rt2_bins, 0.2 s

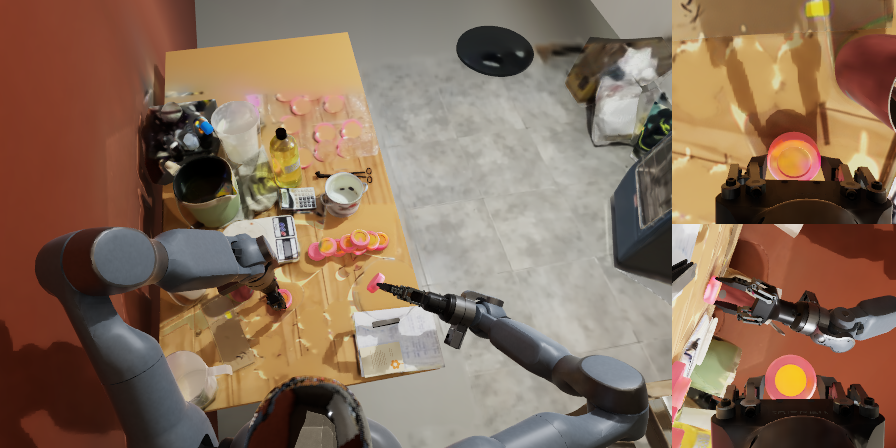R 426 -107 138, 17 96 22, -41 -14 90, 53. L 414 146 21, 7 -16 -98, 89 45 -1, 55. Camera 16 -27 1146, 49 3 -87, 7 -100 1

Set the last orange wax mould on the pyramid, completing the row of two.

0 128 128 128 128 128 128 153 130 126 150 128 127 121 152
